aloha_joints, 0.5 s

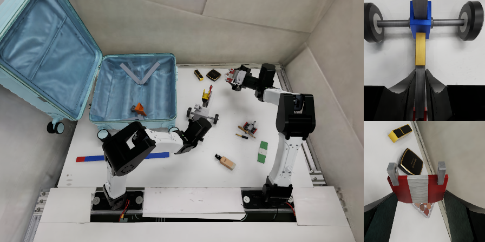R joints -3 128 84 22 -51 -63, 591 -227 105, 62 75 -23, 64 -32 70, 69. L joints -56 112 58 15 -30 -22, 325 -37 28, 79 -28 -55, -33 -94 -1, 14. Camera -115 39 850, 51 0 -86, -1 -100 -1
[-0.980, 1.948, 1.011, 0.261, -0.518, -0.378, 0.15, -0.055, 2.232, 1.467, 0.393, -0.896, -1.102, 0.73]

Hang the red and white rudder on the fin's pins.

[-0.982, 1.948, 1.011, 0.260, -0.522, -0.378, 0.00, -0.018, 2.422, 1.550, 0.739, -1.114, -1.392, 0.30]
